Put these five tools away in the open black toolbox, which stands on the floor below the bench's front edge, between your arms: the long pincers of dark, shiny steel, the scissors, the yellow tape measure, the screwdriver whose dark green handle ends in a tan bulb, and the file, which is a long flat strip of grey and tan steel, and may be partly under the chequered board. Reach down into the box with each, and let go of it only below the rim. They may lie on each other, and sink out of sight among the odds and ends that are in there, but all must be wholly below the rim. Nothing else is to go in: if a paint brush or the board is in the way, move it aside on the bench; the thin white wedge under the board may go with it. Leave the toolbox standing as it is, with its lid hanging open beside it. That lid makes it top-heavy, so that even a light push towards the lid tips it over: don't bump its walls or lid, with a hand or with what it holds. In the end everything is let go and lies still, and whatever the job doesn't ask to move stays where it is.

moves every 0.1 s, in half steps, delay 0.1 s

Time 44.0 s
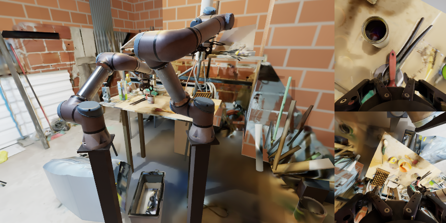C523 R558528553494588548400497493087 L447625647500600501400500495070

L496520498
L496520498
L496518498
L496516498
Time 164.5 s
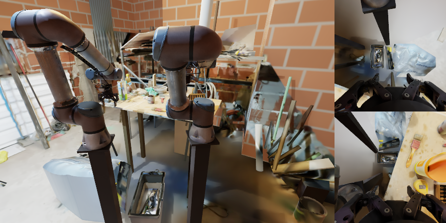C523 R532594524500600500513500599087 L390613536500600500400500510087

R557558654
R569582678
R577602684500504500500
R577616674
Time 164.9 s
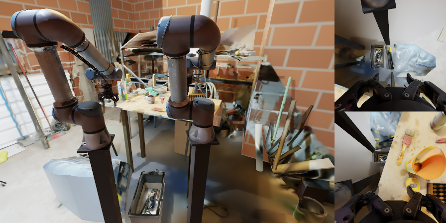C523 R539601542500600500514500599087 L390613536500600500400500510087

R571614650
R555596612
R538568572
R522542542
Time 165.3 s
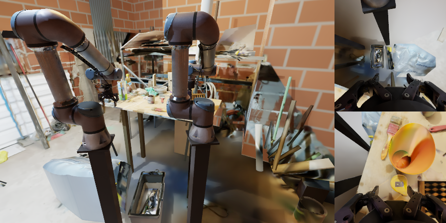C523 R547614560500600500515500599087 L390613536500600500400500510087

R512524520
R506512510
R502506504
hold
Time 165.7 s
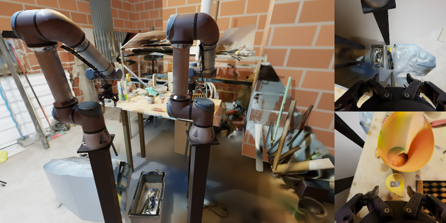C523 R548616562500600500515500599087 L390613536500600500400500510087

hold
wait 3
R500506508500492500500
R500514518500484500500
R500526518500484500500
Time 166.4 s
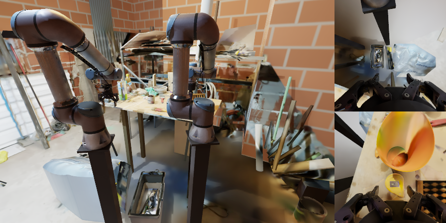C523 R548617562500600500514500599087 L390613536500600500400500510087

R500536514500488500500
R500544508500492500500
R498548504
R498550500
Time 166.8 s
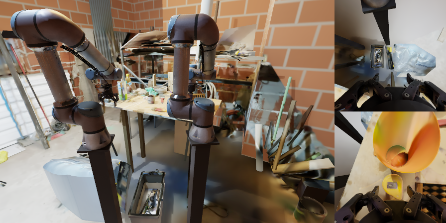C523 R548621564500600500509500600087 L390613536500600500400500510087

R498550498
R498550498
R498544498
R498536498
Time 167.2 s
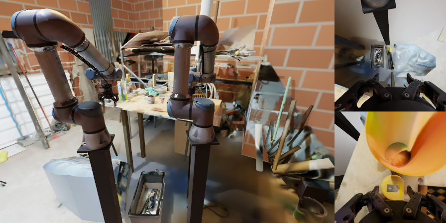C523 R548627564500600500509500600087 L390613536500600500400500510087

R498528498
R498518498
R498512498
R498506498
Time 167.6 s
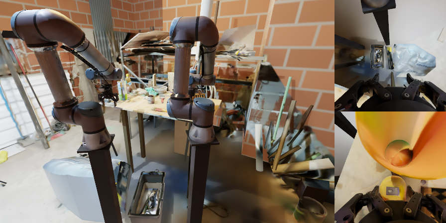C523 R548630564500600500509500600087 L390613536500600500400500510087

R498504498
hold
hold
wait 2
R500500498500500500460
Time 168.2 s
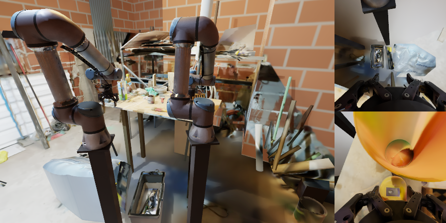C523 R548630564500600500508500600087 L390613536500600500400500510087

R500500500500500500460
R500500500500500500460
hold
R500498500500500500460
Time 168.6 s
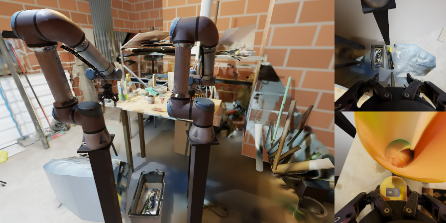C523 R548630564500600500508500600077 L390613536500600500400500510087

R500498500500500500460
R500498500500500500460
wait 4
R500460492
R498420482
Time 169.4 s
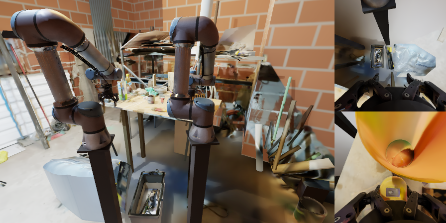C523 R548629564500600499508501600077 L390613536500600500400500510087

R494392454
R492378430
R488374408
R487376392
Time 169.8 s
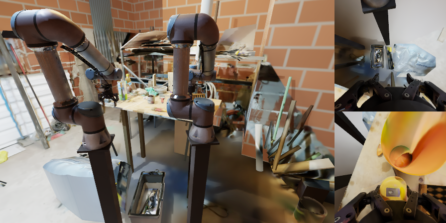C523 R547617558500600500508500600077 L390613536500600500400500510087

R488408412
R492438438
R496468464
R498486482
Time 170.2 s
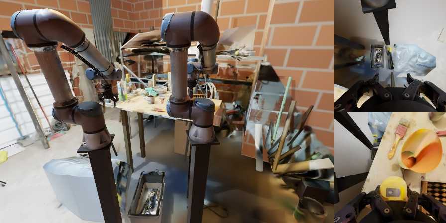C523 R546606548500600500508500600077 L390613536500600500400500510087

R500494490
R500500494
hold
hold
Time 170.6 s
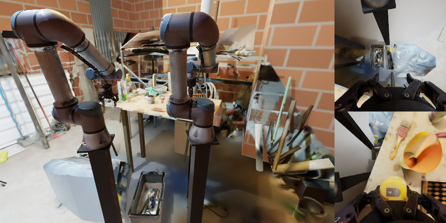C523 R546605547500600500508500600077 L390613536500600500400500510087

hold
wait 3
R460506468500494500490
R379524385496486502490
R315544297492476502490
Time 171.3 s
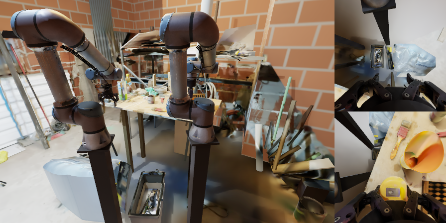C523 R543606545500600499507501600077 L390613536500600500400500510087

R333542311492480502490
R353546309492480502490
R409534368494486502490
R444522414496492502490
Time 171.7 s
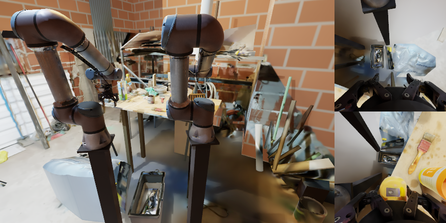C523 R523611523499600496498504600077 L390613536500600500400500510087

R470514452
R484506476
R492502488
R496500494
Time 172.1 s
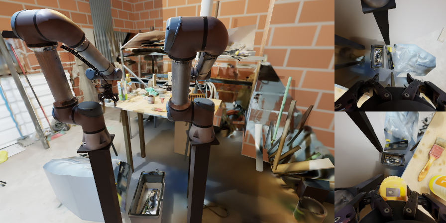C523 R520613517499600495497505600077 L390613536500600500400500510087

R498500496
hold
hold
hold
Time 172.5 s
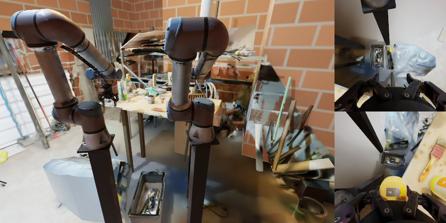C523 R519613516499600495497505600077 L390613536500600500400500510087

R498502504502498500490
R488508508502492500490
R472520512502484498490
R450534516500474498490
R428552518500464498490
R404570516500456496490
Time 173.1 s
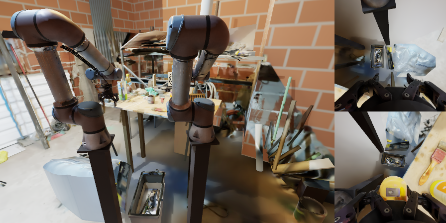C523 R515615518499600495489505599077 L390613536500600500400500510087

R382588509502446496490
R360606495502440496490
R342626473504434496490
R332642447504428496490
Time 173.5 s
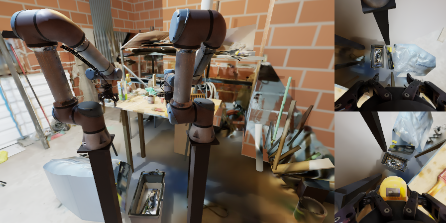C523 R498628518502600496464504593077 L390613536500600500400500510087

R328658419504426496490
R333670389504422496490
R374632405504440496490
R387638383504440496490
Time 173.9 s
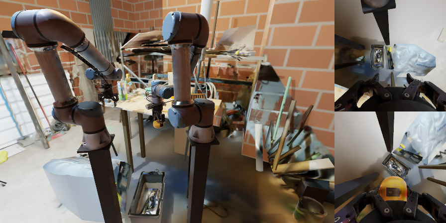C523 R478647507504600498438504578077 L390613536500600500400500510087

R401640366504440496490
R411650344504438498490
R425656328504436498490
R445652322504438498490
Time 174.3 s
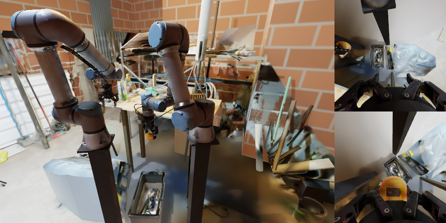C523 R468661492505600500422504563077 L390613536500600500400500510087

R467640330504444498490
R485622348504450498490
R497598374504460498490
R502572408502470500490
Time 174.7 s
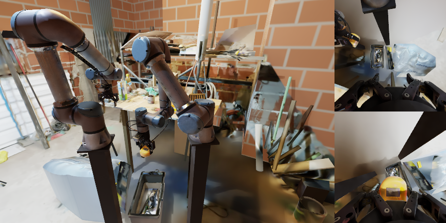C523 R464678472505600502410504543077 L390613536500600500400500510087

R504546442502482500490
R504526468502490500490
R502514486
R502506494
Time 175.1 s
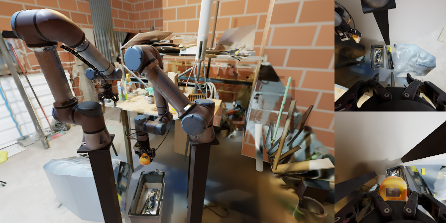C523 R464683465505600503407503537077 L390613536500600500400500510087

R500504500
hold
hold
hold
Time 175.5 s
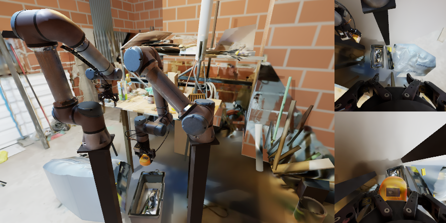C523 R464683465505600504407503536077 L390613536500600500400500510087

hold
R496506506
R480524518500498500490
R460552540502494500490
R436588566504492502490
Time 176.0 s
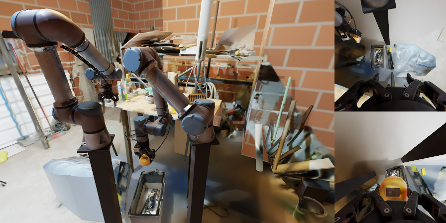C523 R463685466505600504407503536077 L390613536500600500400500510087

R418630590506488502490
R405670612510486502490
R405710628512484502490
R430672602510486502490
